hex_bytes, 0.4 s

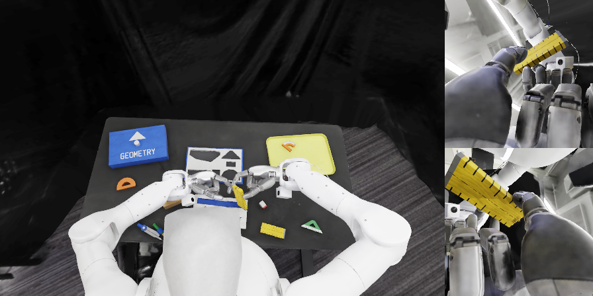R 64 892 252, -69 0 -73, 64 -47 -61, 38, tips -47 -73 200, -46 -121 200, -22 -77 99, -3 -78 93, 16 -85 82. L 8 929 256, 69 -23 -69, 72 29 63, 26, tips -47 75 197, -49 109 196, -28 75 100, -8 77 94, 9 86 86. Camera 1154, 0 90 43, 100 0 0

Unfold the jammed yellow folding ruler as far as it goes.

7AA7FB8347C67807EDB968008008008008008008008008008008008008008008008078008058018017FDB89800800800800800800800800800800800800800800800
